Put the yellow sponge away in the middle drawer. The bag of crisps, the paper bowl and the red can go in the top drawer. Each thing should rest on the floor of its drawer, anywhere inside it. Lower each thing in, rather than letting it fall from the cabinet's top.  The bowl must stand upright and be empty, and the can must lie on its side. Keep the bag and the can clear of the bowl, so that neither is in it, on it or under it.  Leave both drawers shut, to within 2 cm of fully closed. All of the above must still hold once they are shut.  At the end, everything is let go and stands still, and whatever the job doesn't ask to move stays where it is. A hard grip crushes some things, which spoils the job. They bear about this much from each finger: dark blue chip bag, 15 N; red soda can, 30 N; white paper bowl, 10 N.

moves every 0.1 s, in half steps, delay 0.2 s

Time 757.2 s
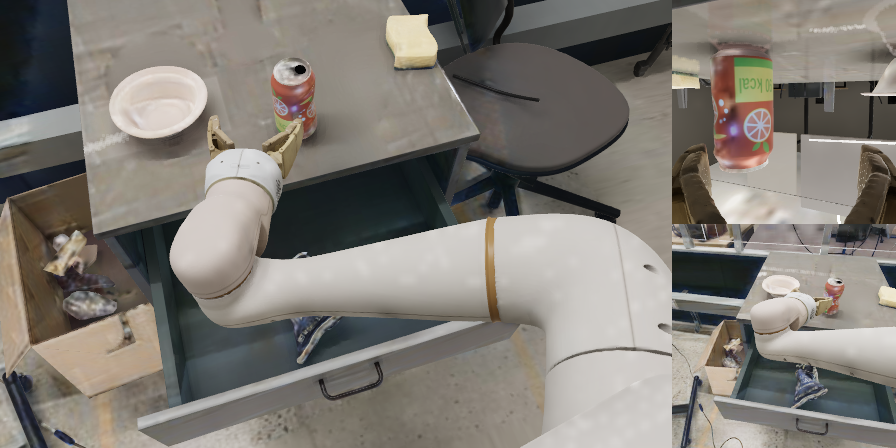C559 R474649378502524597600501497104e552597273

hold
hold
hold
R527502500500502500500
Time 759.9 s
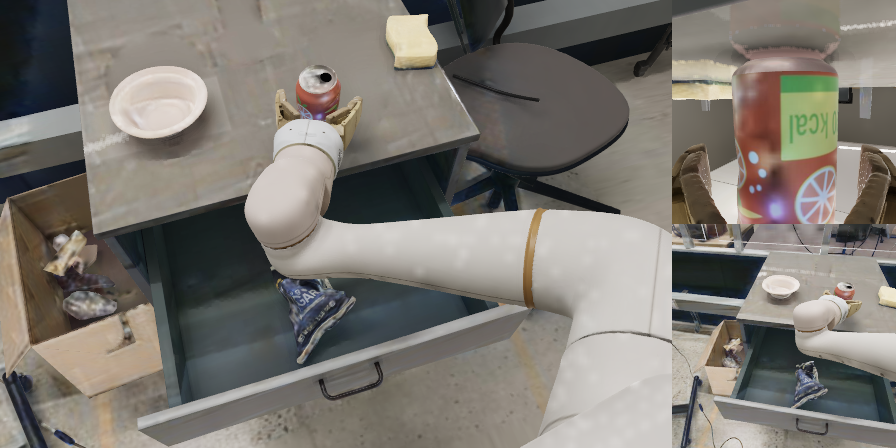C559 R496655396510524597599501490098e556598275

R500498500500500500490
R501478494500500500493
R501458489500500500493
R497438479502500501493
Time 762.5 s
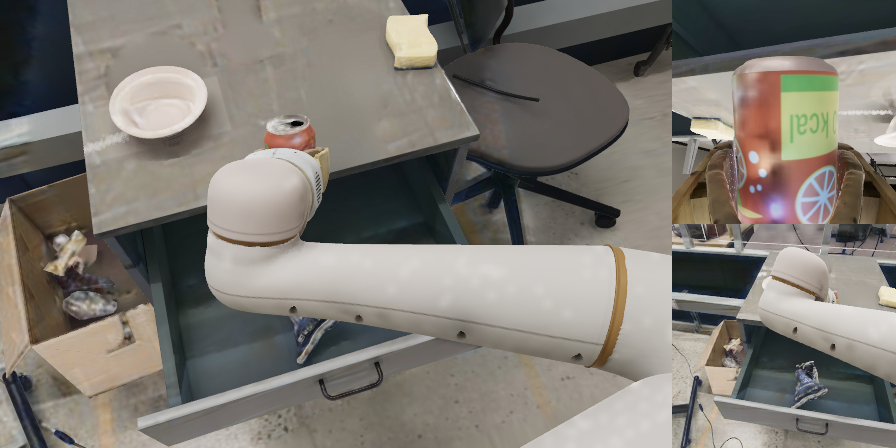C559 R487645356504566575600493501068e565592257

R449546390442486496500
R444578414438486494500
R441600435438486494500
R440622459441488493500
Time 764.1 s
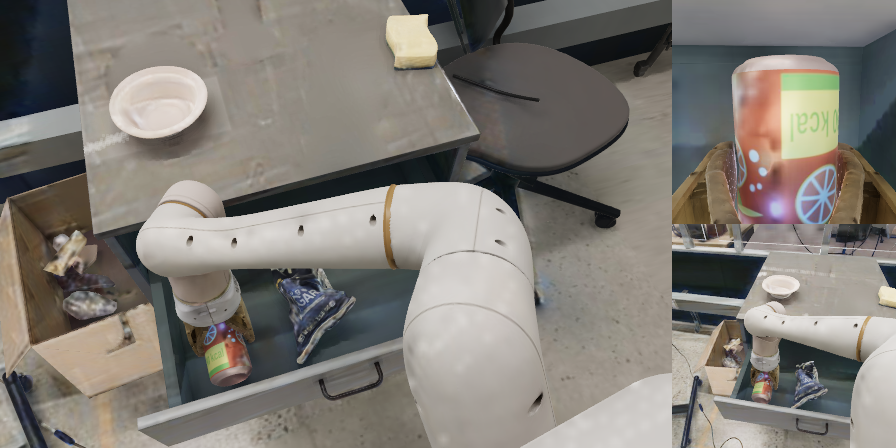C559 R458719320506597478595501531068e532613297

R506512501
R504504502
R503504504
R504504502
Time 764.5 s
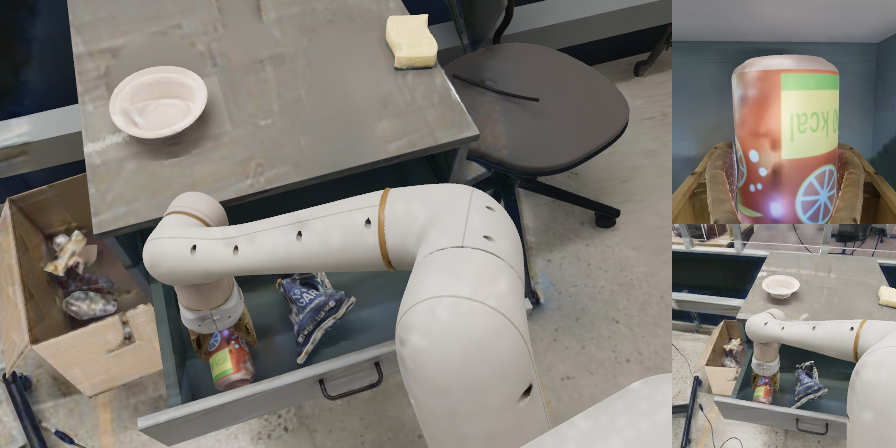C559 R458723319507597477595501531068e531615299

hold
hold
hold
hold
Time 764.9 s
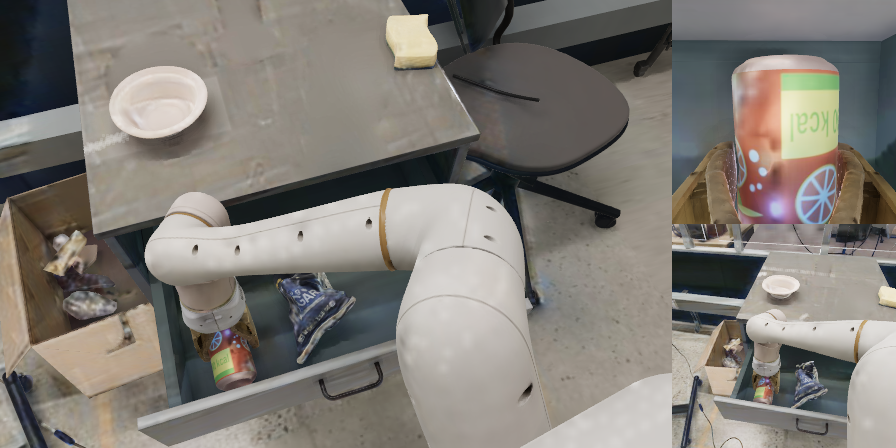C559 R459724320507597477595500530068e531615299

R499498502500500500524
R499496502500500500524
R498468508500500500516
R496440513
R493404514
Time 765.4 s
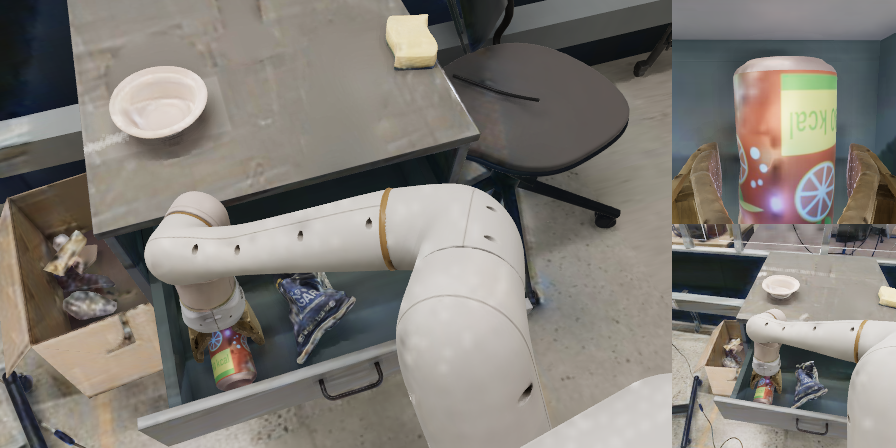C559 R459723320507597477595500530091e532615299

R494386508501502503500
R497370523505514512500
R503362539511524519500
R514360558515536528500
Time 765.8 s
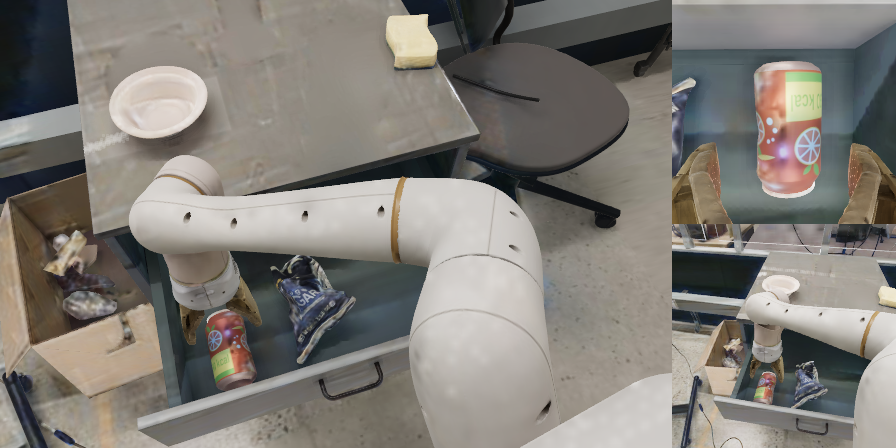C559 R459705323506597477596501528092e535610294

R517364569515542532500
R517372587517544533500
R510382597519546534500
R502398608517546533500
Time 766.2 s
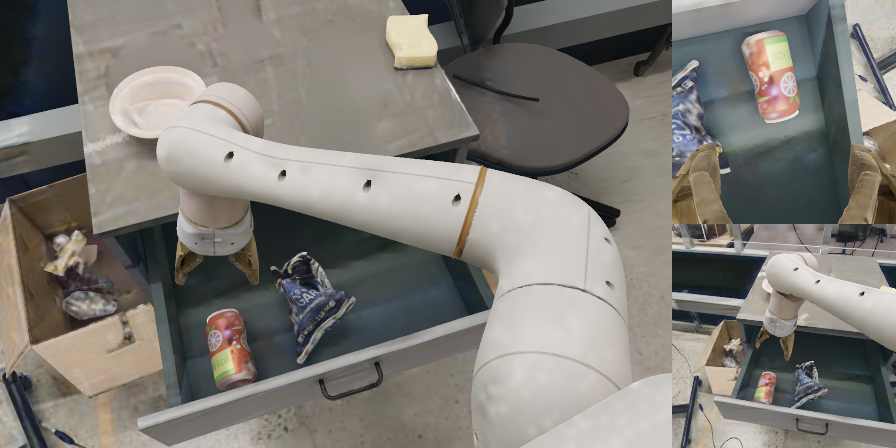C559 R460679334482598488598518504092e546604286

R498410617517546533500
R488432628517544533500
R483448634515542532500
R481464624513538529500
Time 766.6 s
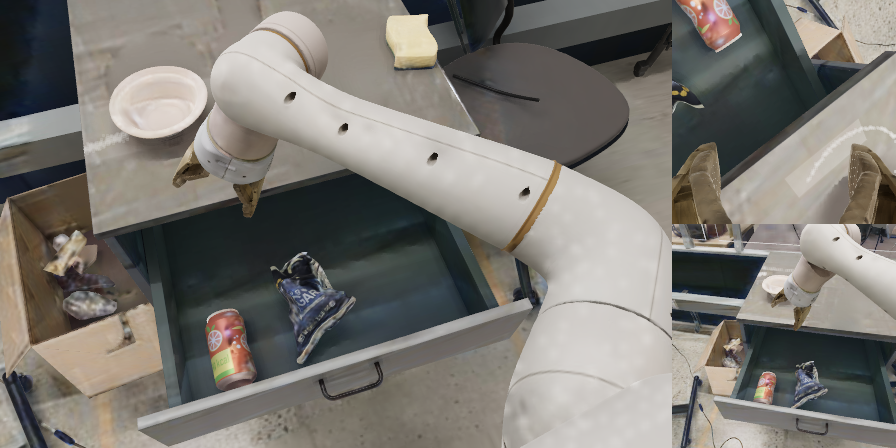C559 R458659357458590510587543477092e552602282

R481474615513534524500
R484484581507522517500
R485490553504514511500
R490496524502508505500
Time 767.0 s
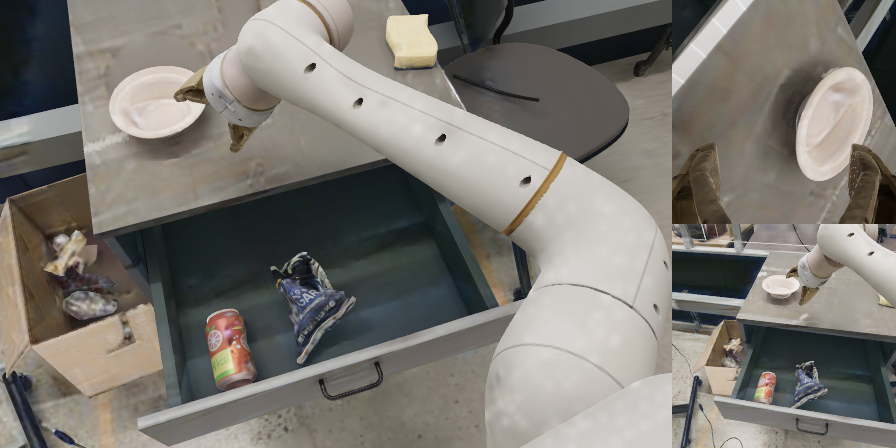C559 R455650381447579531569561461092e551604286

R495500506
hold
hold
hold
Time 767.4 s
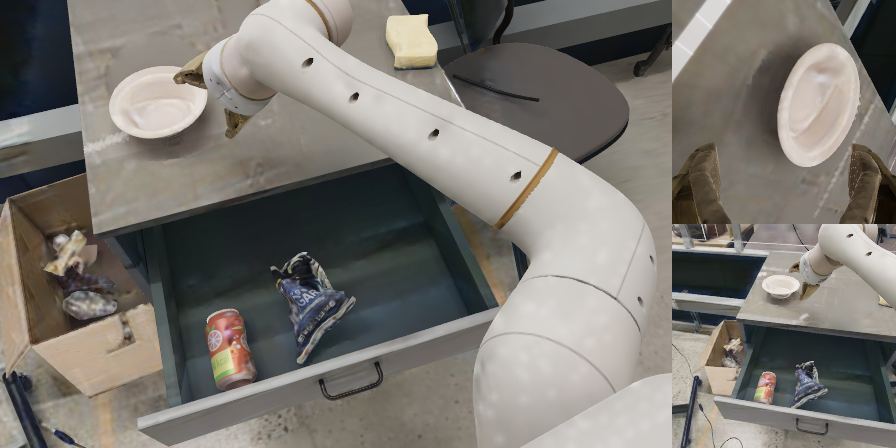C559 R454650386446577534564564458092e549606288

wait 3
R488516507500498500460
R476532513500498500460
R463552520500500500460
R458560522500500500471
R462558519499500497483
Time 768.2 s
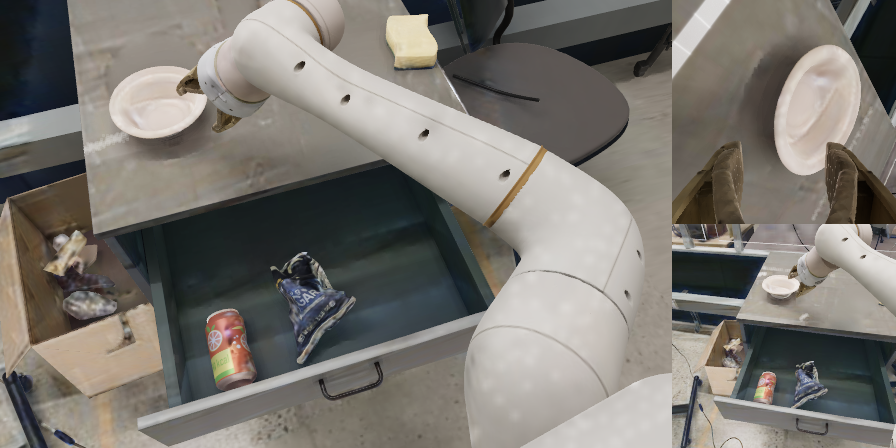C559 R451653388445576535564565459053e547607290

R470550516499500497495
R473538514
R479532512
R488518507
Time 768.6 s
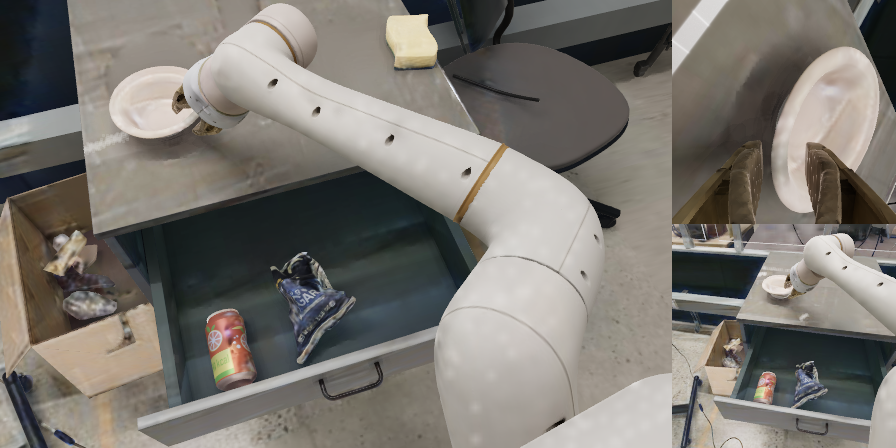C559 R444663392446576535565564459030e542610294

R496508503
hold
hold
R502500501500500500477
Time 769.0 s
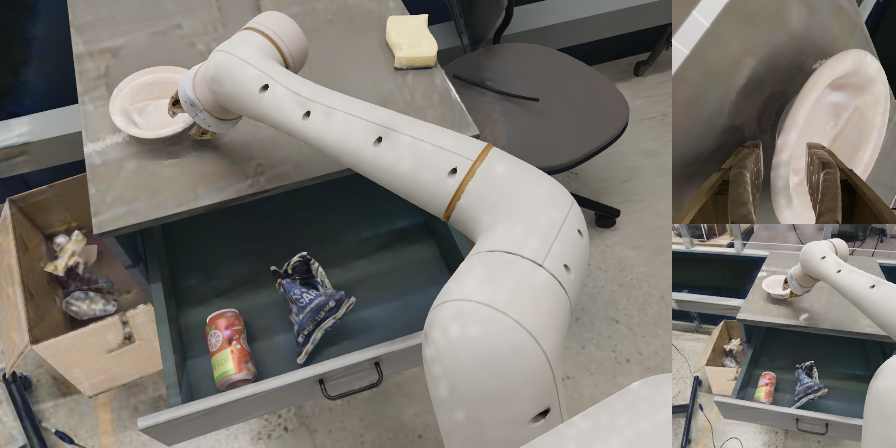C559 R442666393446577535565564459030e540612296

R502500501500500500477
R502498501499500502488
hold
R505480498
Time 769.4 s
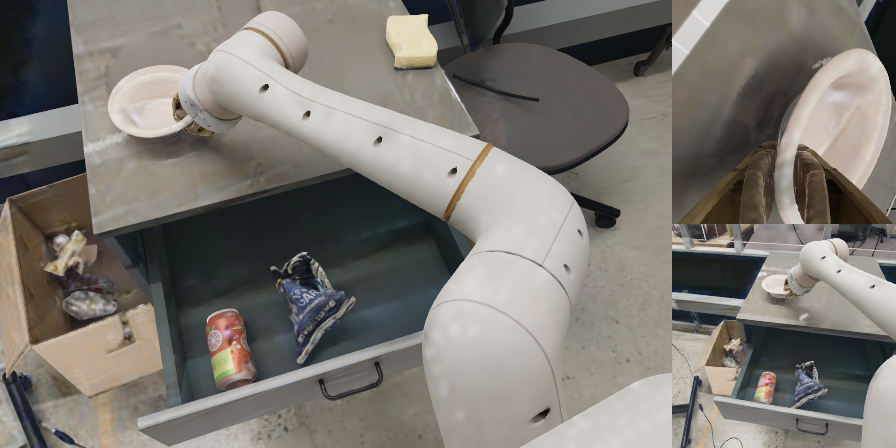C559 R442666393446577535565564459006e540612296

R509460495
R519440489
R525432486
R522442486
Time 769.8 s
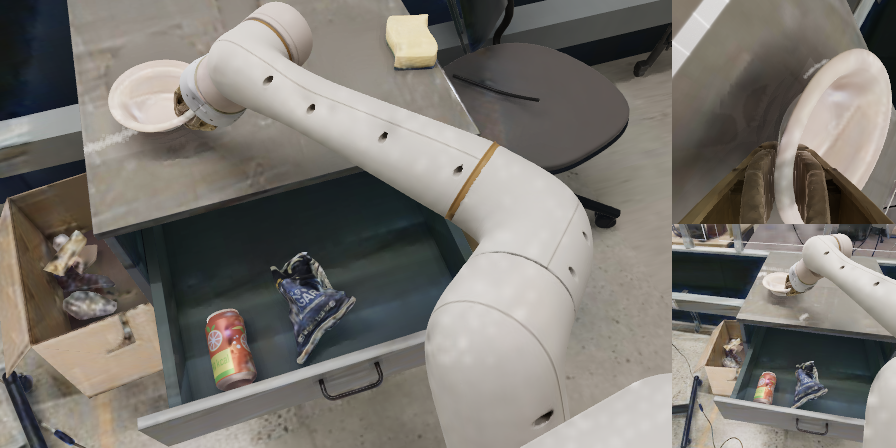C559 R443662392446577534565564459006e541611295

R518456491
R512478495
R505490498
R504498500
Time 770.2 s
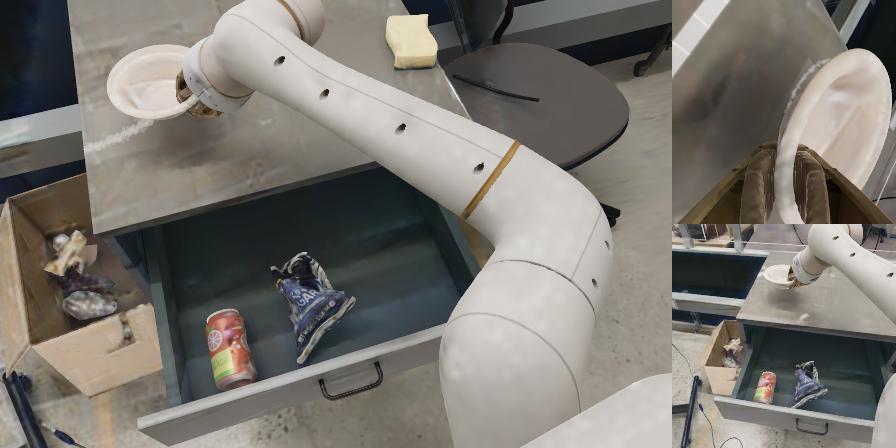C559 R447652390445576534565564459006e543608292

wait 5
R517500484500502500500
R537502467500506500500
R568498444500512500500
R588498425500514500500
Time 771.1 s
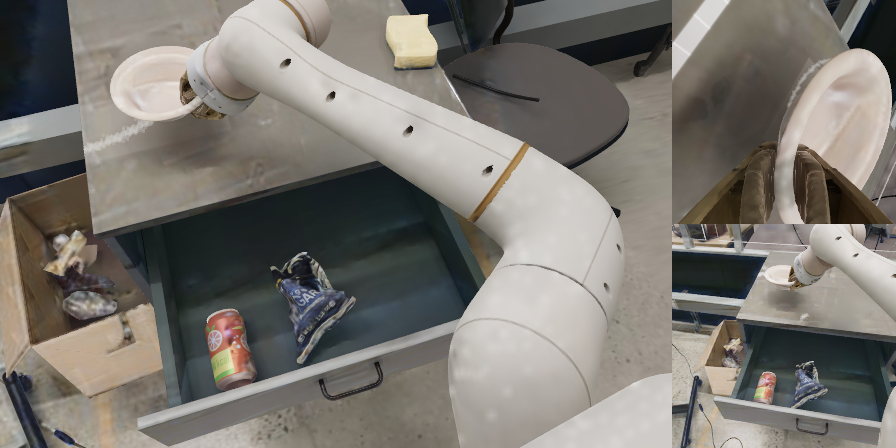C559 R449653388446577535564564458006e547606289

R605496414503516499500
R612496408504516500500
R616494406503516499500
R618496406502518501500
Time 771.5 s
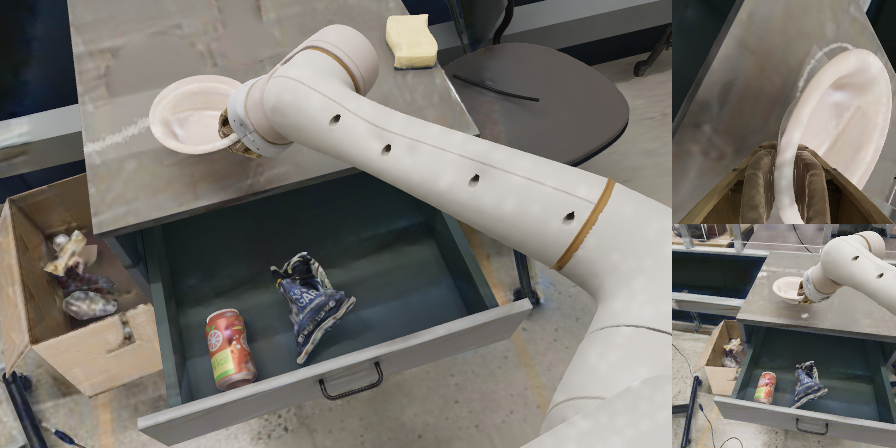C559 R466655373450577539560564451006e561599272

R613496407502518501500
R616500406503518499500
R617512417503520499500
R621526426503520499500
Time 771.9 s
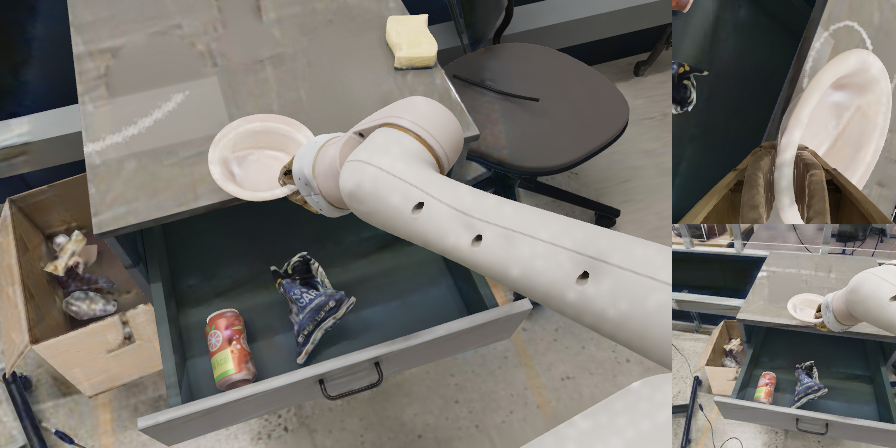C559 R488656354454577545554564445006e575592247

R620554452503520499500
R618574474503522499500
R603592495500520500500
R590598511500518500500
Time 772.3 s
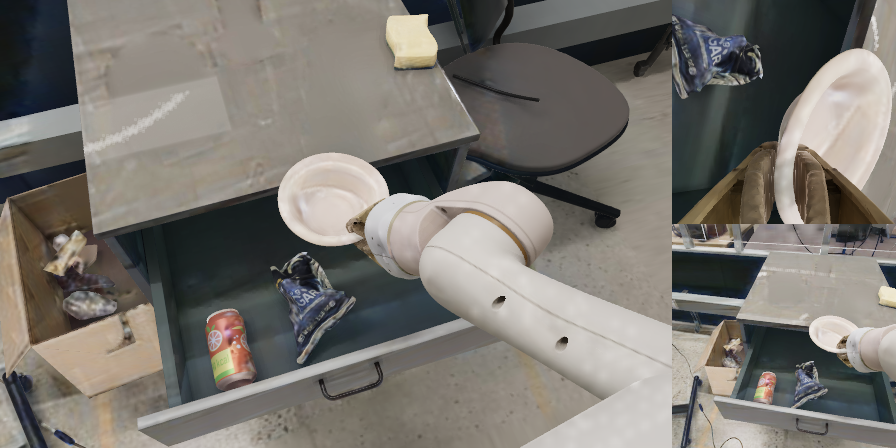C559 R511665342461576552545565439006e580590225

R575610528498516499500
R565620535498514499500
R537622543496508498500
R516620548496504500500
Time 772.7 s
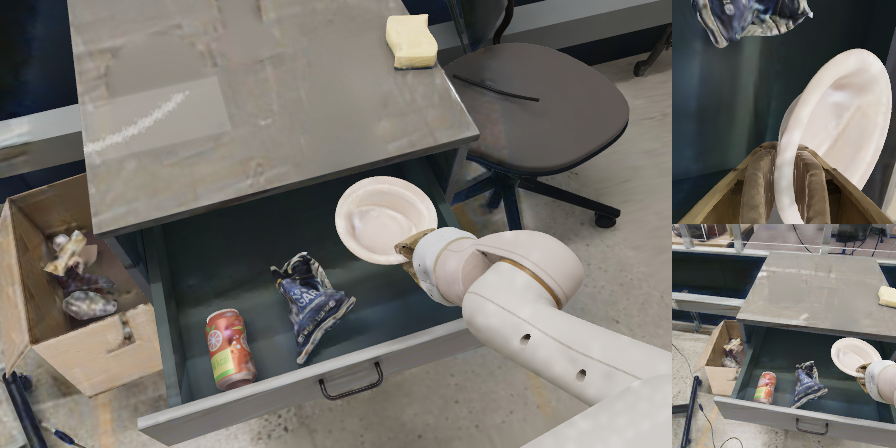C559 R527683345467575558537566435006e581590226

R490612555
R480612555
R475598550
R477592542
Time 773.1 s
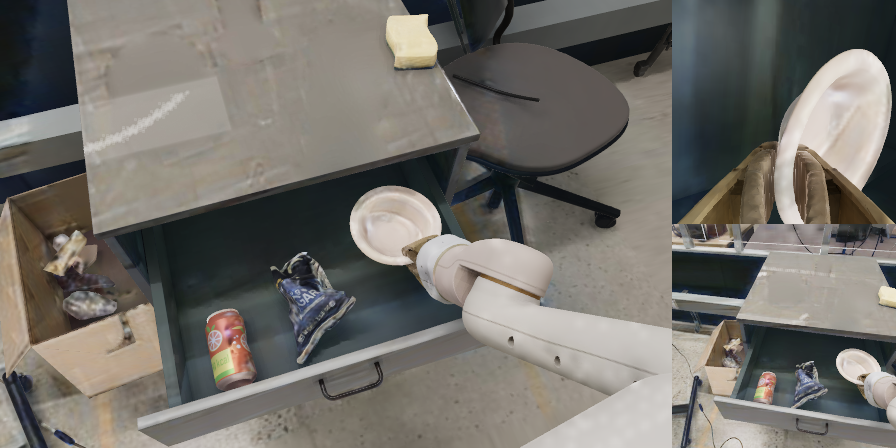C559 R531705356470575559535566434006e580594245

R490570529
R495556515
R498528508
R497514501
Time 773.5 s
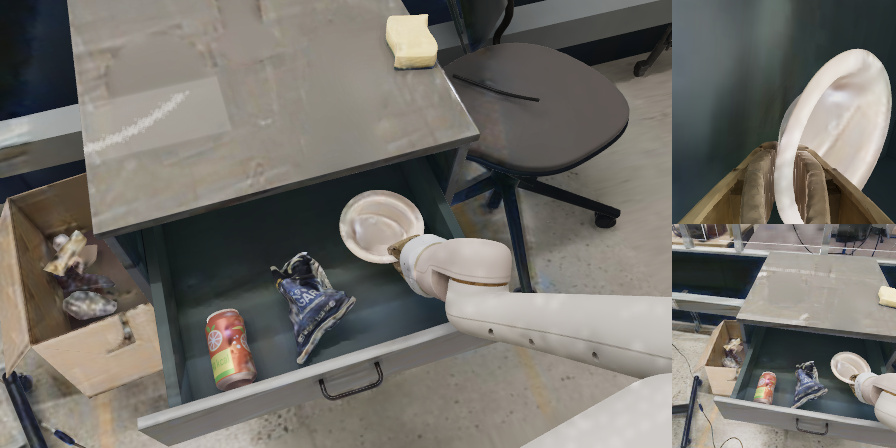C559 R528719364469576558536565433006e581601262

hold
hold
hold
hold
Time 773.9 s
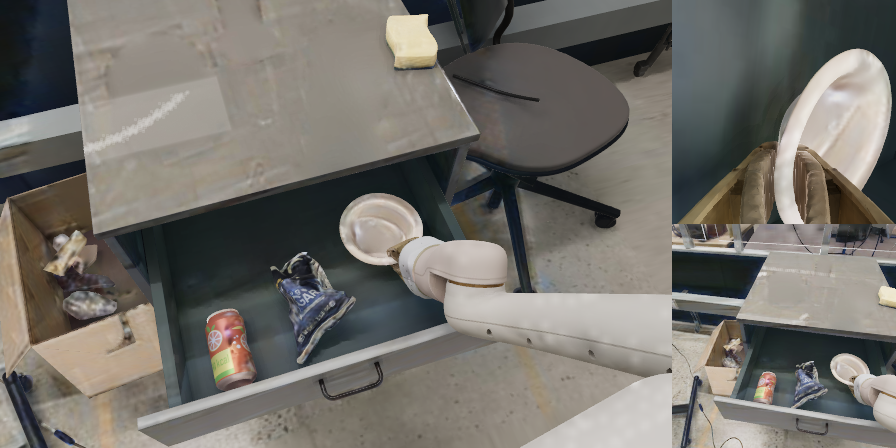C559 R527722364469576557535565433006e581603264

R498498499500500500528
R500498500500500500528
R508476484500500500517
R516458468
R521432448499502497500
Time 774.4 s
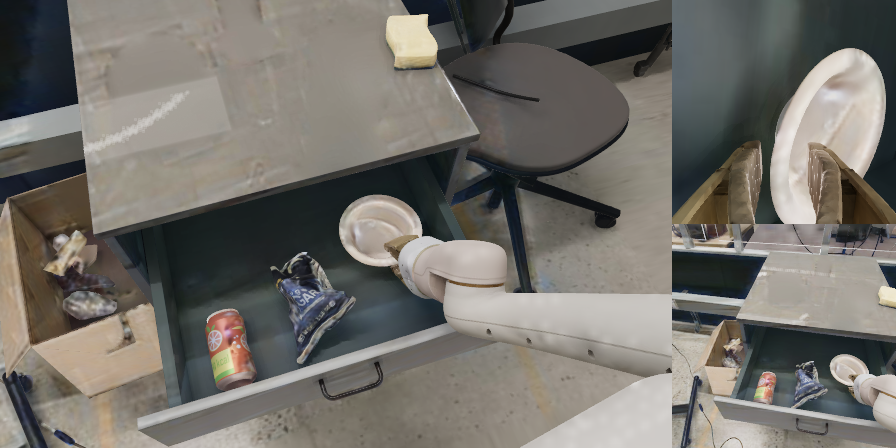C559 R528721364469576557535565432033e581602262

R521420435497504496500
R511408414494506495500
R508408399488510492500
R502410392487510494500
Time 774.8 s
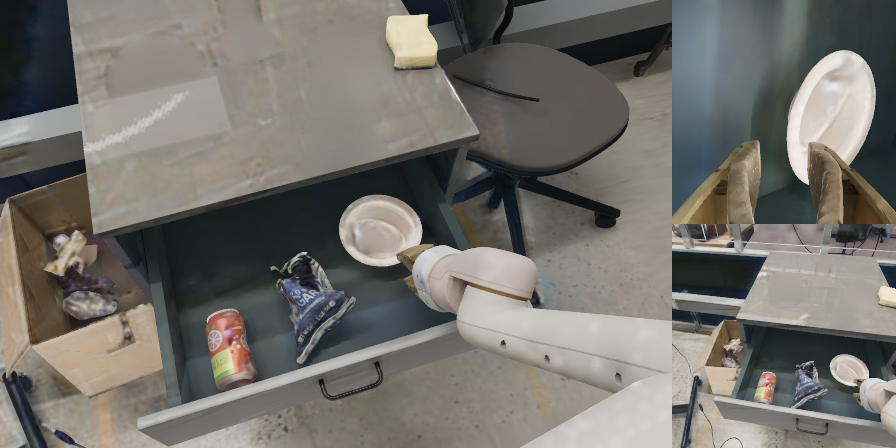C559 R532711351472579554534561428034e580595247

R499414390487508494500
R507440383487510491500
R506460376487512491500
R507498392487510494500
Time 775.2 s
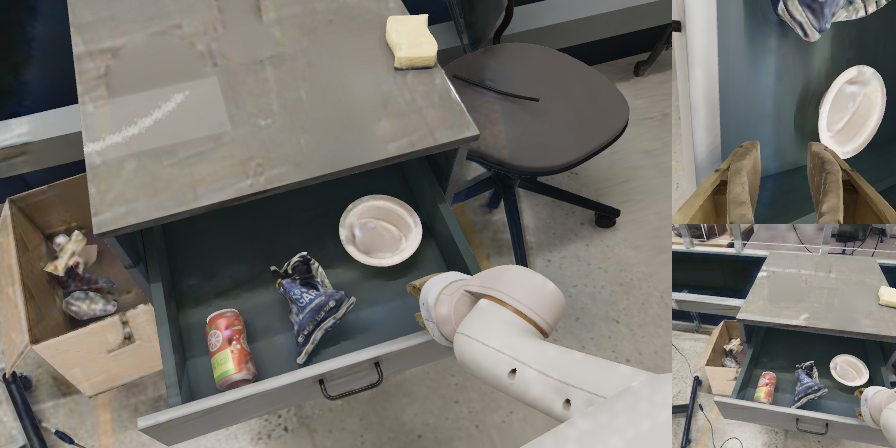C559 R533696329481587546532550419034e580590222

R505522413491508496500
R506558447496504496500
R503578477
R503576490
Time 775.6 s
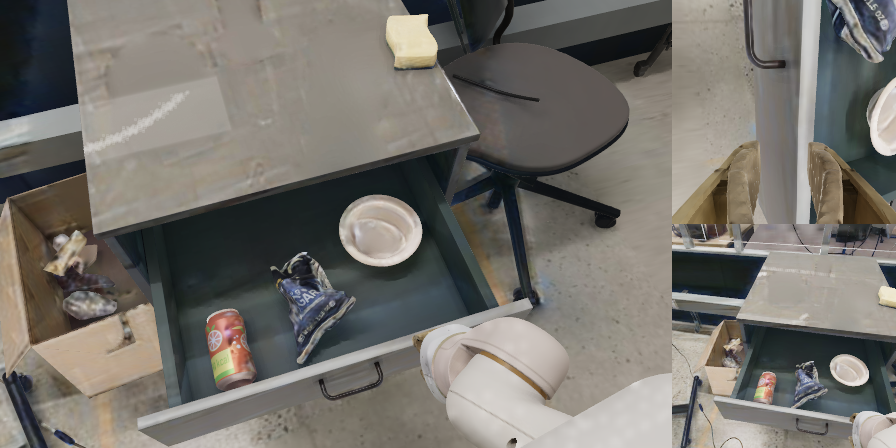C559 R534698309487591540527542413034e579590207

R503562495
R501532498
R497512496
hold
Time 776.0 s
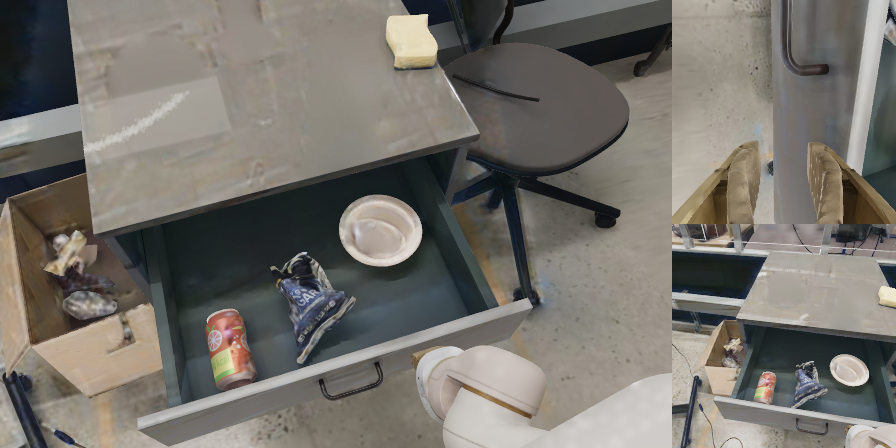C559 R535710307488591540527542413034e578589212

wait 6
R496502513
R490502529497500501500
R487502545
R482502554
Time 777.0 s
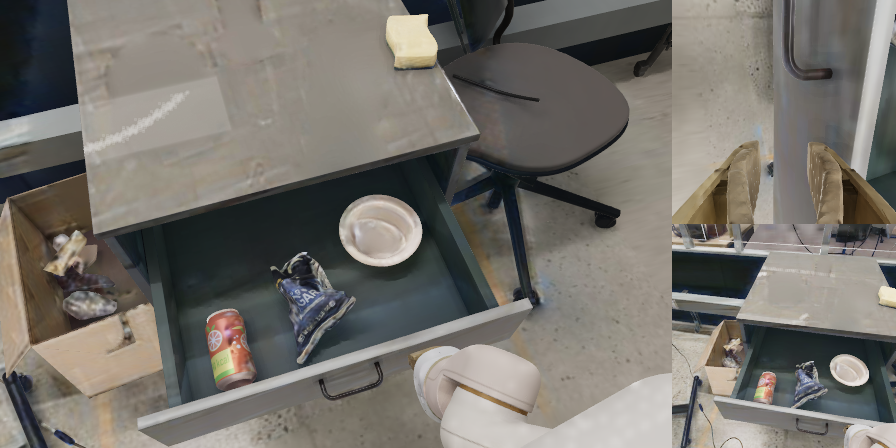C559 R534711309488591539528541413034e578590216

R472500575
R466502590
R463502602
R462502604
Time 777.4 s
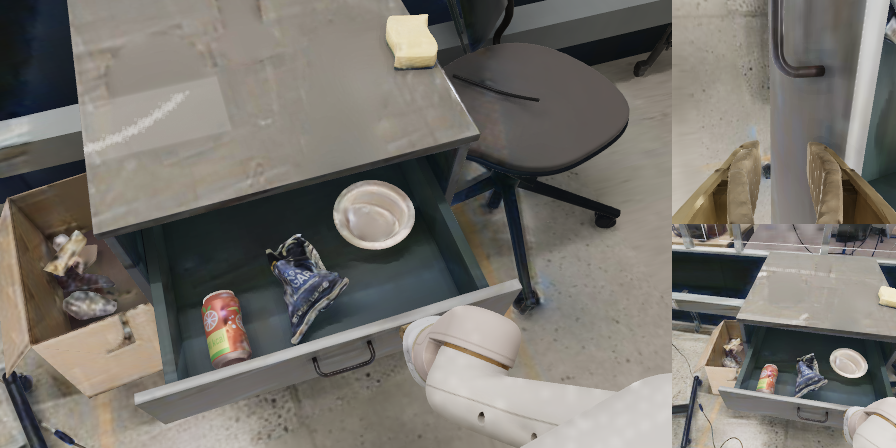C559 R531711321488592538528540413033e578590229

R461502606
R460504607
R460504607
R461504606
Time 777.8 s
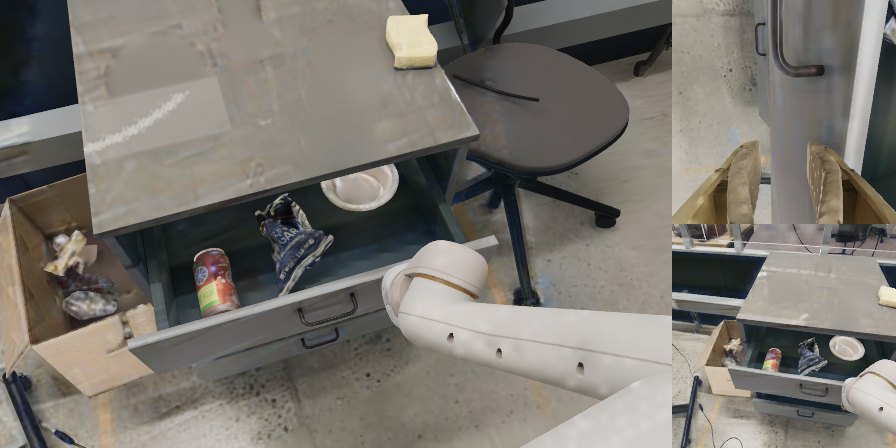C559 R524711341488592538528540413033e576594249

R465504594
R467504584
R476504562
R482504545
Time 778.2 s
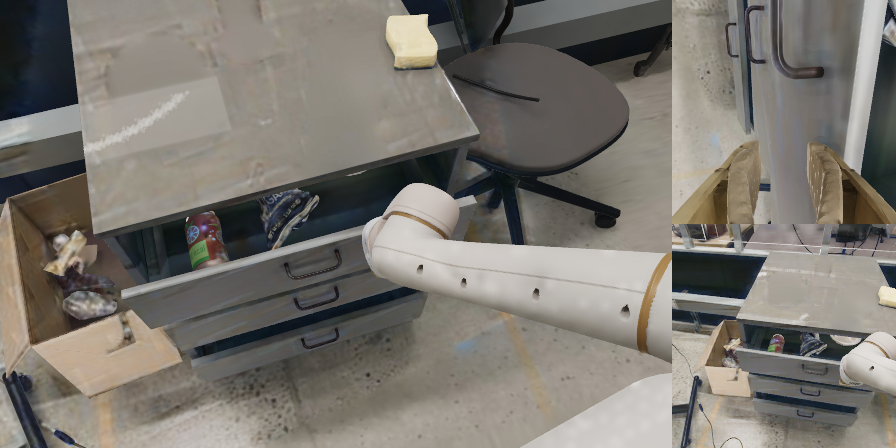C559 R517711360488592538528540413033e571598266

R493504528
R496502522
R498500513
R501500507
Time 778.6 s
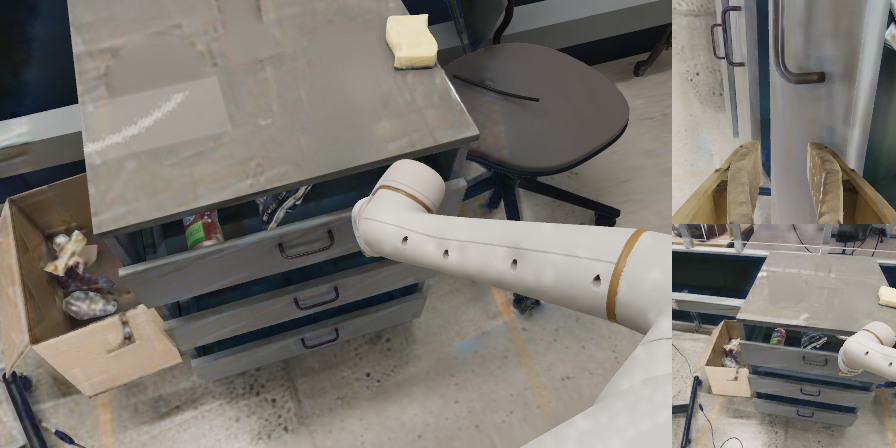C559 R514711368487592538528540413033e568601273

R503500504
R503500504
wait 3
R502510474504500500500
R502524447506500501500
R491554424508500502500
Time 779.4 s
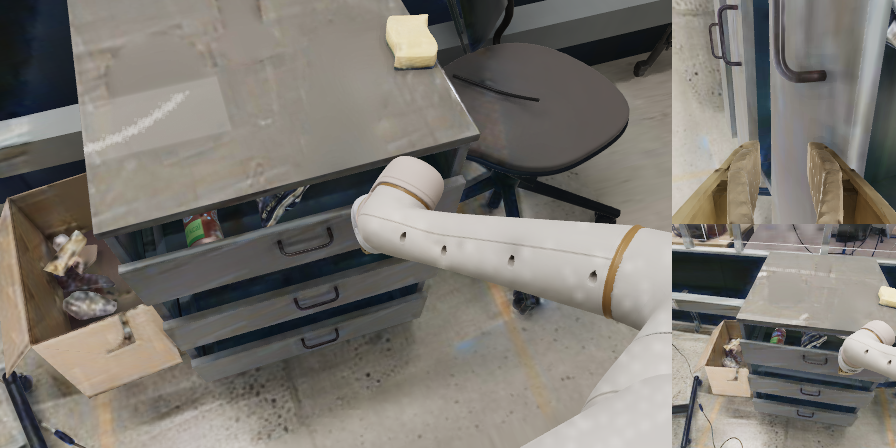C559 R514712369488591539527541413034e568601273

R484578423512500504500
R465606440510496503500
R449620464508496502500
R440636473506496501500
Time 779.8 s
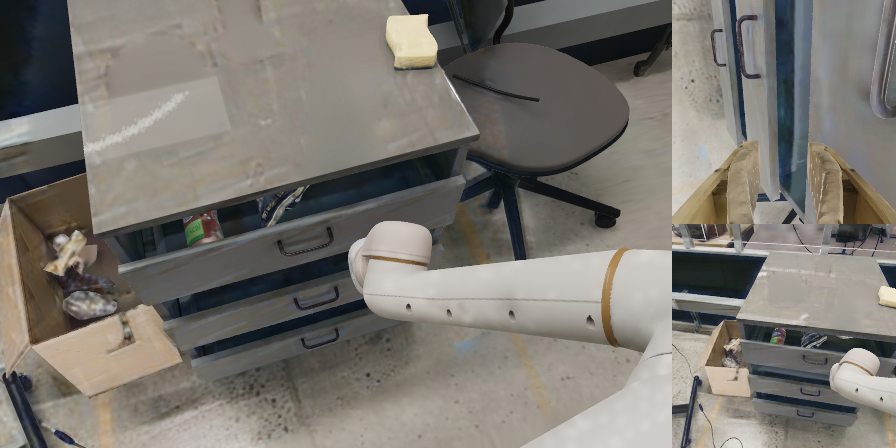C559 R512724357486587547525549416034e567601272

R442642473506498501500
R451638482504498502500
R462634492502498501500
R475614510
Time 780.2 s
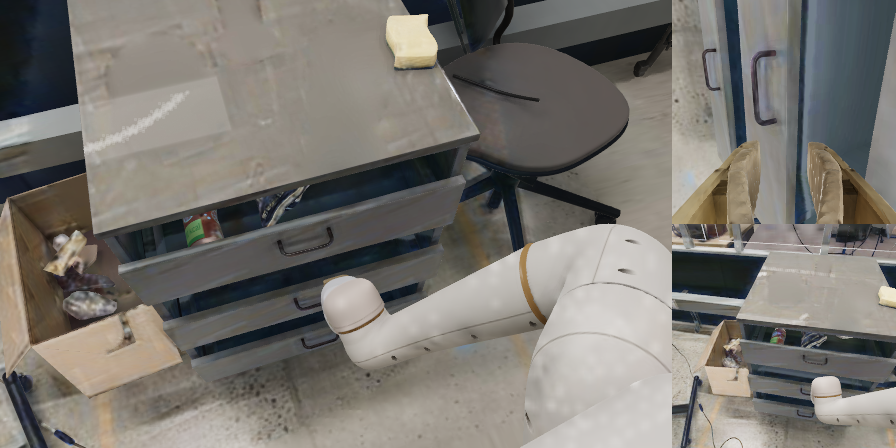C559 R499747355483582554525557421034e560613290

R482596518497502501500
R491568522
R494552517
R497528510
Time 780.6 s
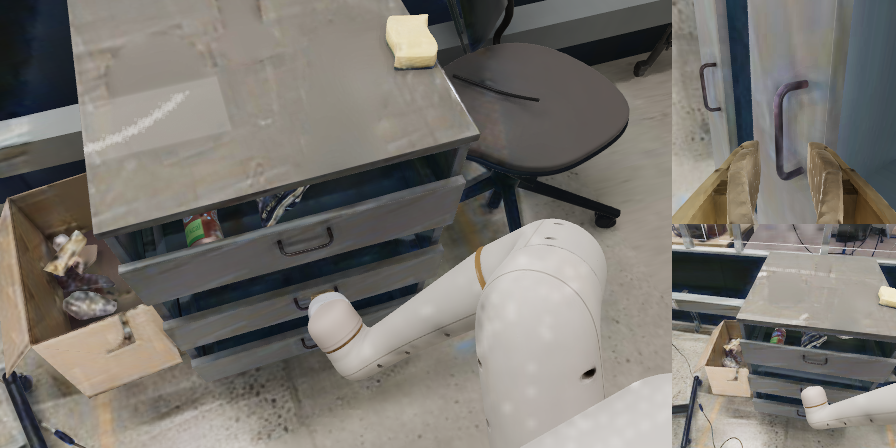C559 R494766358482581555525558422034e555629305

R500512500
hold
hold
hold
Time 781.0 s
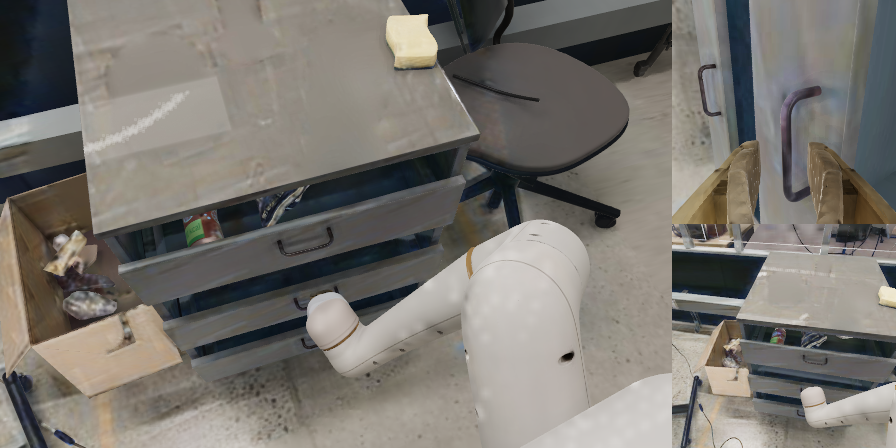C559 R493771360483582555524558422034e554634309

R500500496500500500466
R500500496500500500466
R499500497500500500480
R502502496498500499493
R504502487498500499493
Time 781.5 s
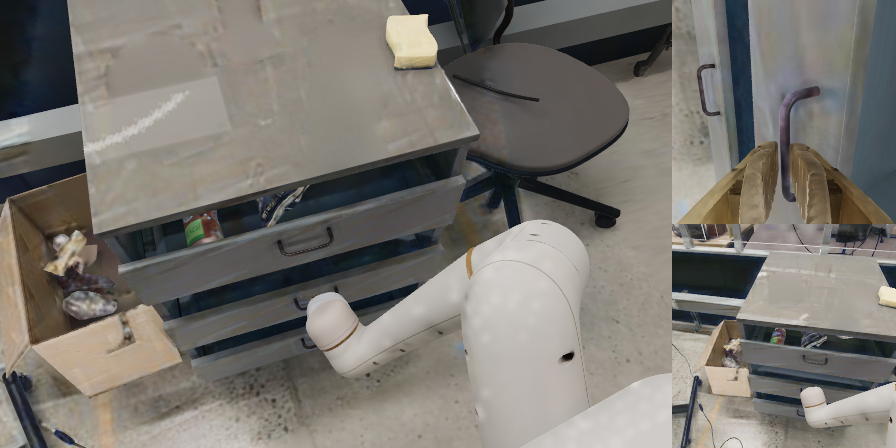C559 R493771360483582555525558422008e554634309

R507502477500500500493
R513502455
R519502440
R527502418
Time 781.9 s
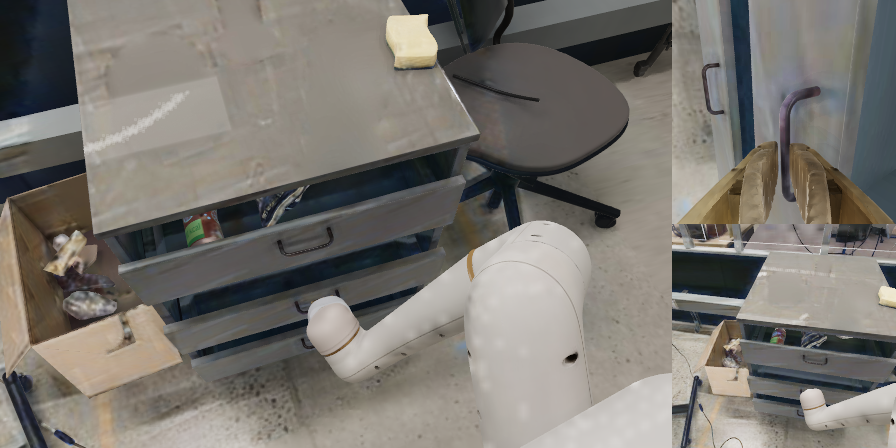C559 R494771357483581555525558422008e555634308

R533502402
R536502391
R536502391
R534502394
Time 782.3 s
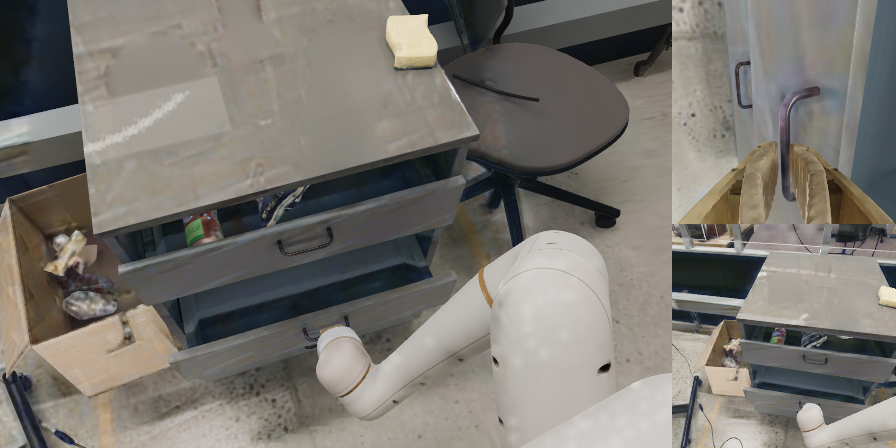C559 R499771341483581556525558423008e560634306

R533502398
R528502416
R523502431
R515502456
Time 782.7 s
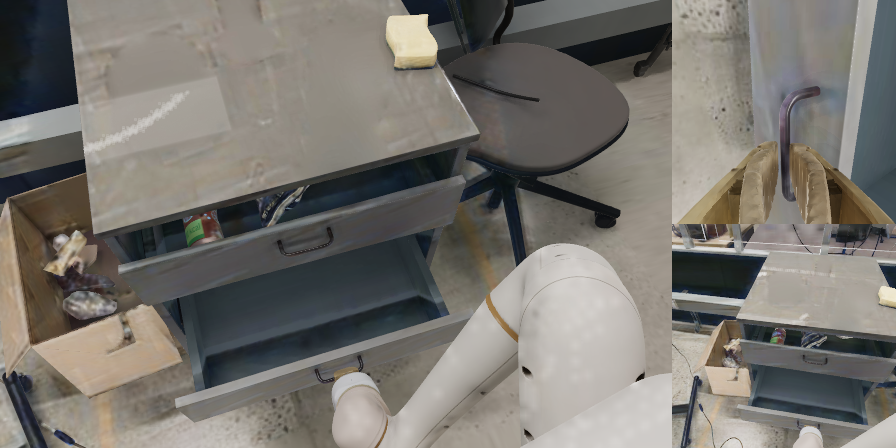C559 R506771321483581555525558422008e565635304

R510502471
R504502487
R504502493
hold
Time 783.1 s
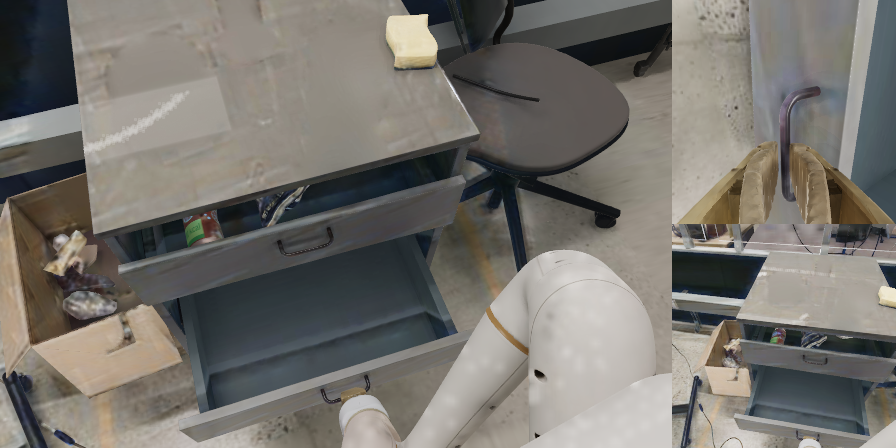C559 R508771313483581555525558422008e566637304

Re493496501
Re493496501
hold
hold
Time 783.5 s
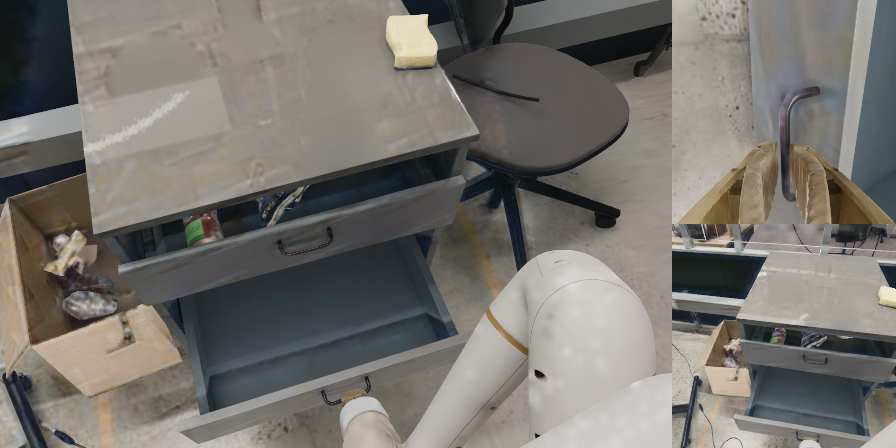C559 R509771312482581555525558422008e566637304

hold
R506474483498500499540
R513448469498498499540
R517408497504492496540
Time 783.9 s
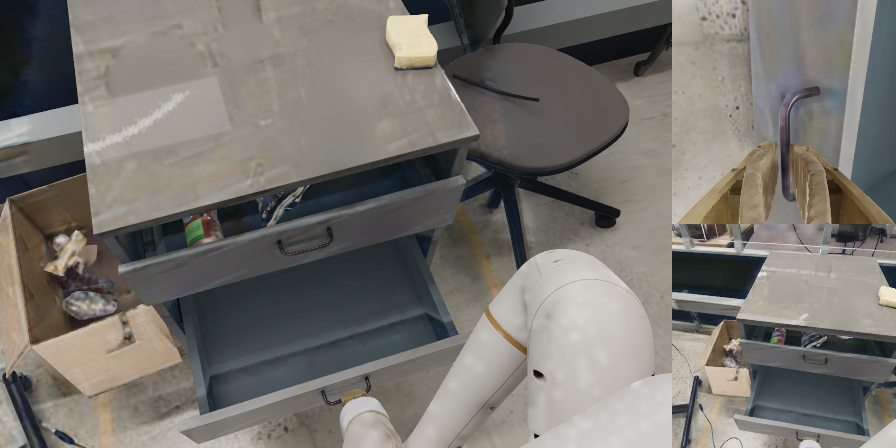C559 R509771311483582554525557422013e566634302

R522386529509488491540
R526366564513482487540
R533362583512480484540
R532356594514480485530
